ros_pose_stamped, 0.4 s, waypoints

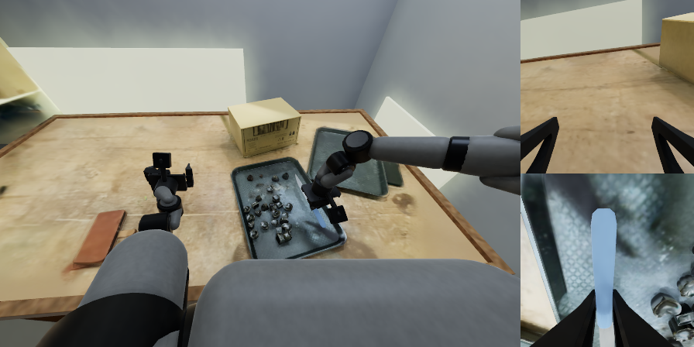R 391 -123 48, 0 1 -100, -25 97 1, 15. L 502 355 131, 98 15 -12, 13 -98 -15, 89. Base. Camera 64 62 550, 69 0 -72, 0 -100 0
right_pose: {position: {x: 0.3913, y: -0.1227, z: 0.0475}, orientation: {x: -0.125, y: 0.992, z: 0.003, w: 0.000}}
right_gripper: {position: 0.0150}
left_pose: {position: {x: 0.5022, y: 0.3554, z: 0.1310}, orientation: {x: -0.749, y: 0.002, z: -0.655, w: 0.100}}
left_gripper: {position: 0.0892}
base: {forward: 0.0000, left: 0.0000, turn_left: 0.000}

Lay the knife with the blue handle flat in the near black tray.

right_pose: {position: {x: 0.3909, y: -0.1245, z: 0.0313}, orientation: {x: -0.118, y: 0.993, z: -0.001, w: -0.004}}
right_gripper: {position: 0.0000}
left_pose: {position: {x: 0.5022, y: 0.3554, z: 0.1307}, orientation: {x: -0.748, y: 0.002, z: -0.656, w: 0.100}}
base: {forward: 0.0000, left: -0.0001, turn_left: 0.000}
